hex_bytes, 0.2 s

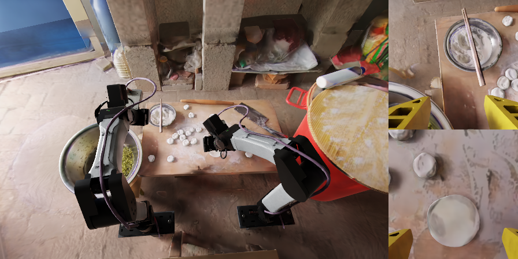R 97 790 433, -4 91 41, 100 0 10, 79. L -229 647 489, 5 78 63, 100 0 -8, 48. Camera 852, -1 84 54, 100 1 0

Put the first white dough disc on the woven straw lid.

7D27DF87B7F281883126E8008008008008008007A8
